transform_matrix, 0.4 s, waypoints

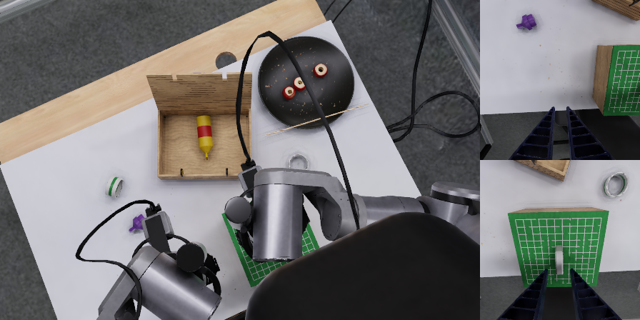R 172 -40 136, 0 0 -100, -5 -100 0, 33. L 174 133 162, 8 -1 -100, -6 -100 0, 18. Camera 171 29 1129, 15 -7 -99, -43 -90 0
right matrix: 0.999 -0.053 0.001 0.172 -0.053 -0.999 0.000 -0.040 0.001 0.000 -1.000 0.136; gripper: 0.033
left matrix: 0.995 -0.058 0.084 0.174 -0.057 -0.998 -0.008 0.133 0.084 0.003 -0.996 0.162; gripper: 0.018

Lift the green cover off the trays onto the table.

right matrix: 0.999 -0.049 -0.001 0.170 -0.049 -0.999 0.000 -0.040 -0.001 0.000 -1.000 0.102; gripper: 0.034
left matrix: 0.995 -0.058 0.083 0.174 -0.057 -0.998 -0.008 0.133 0.084 0.003 -0.997 0.162; gripper: 0.019
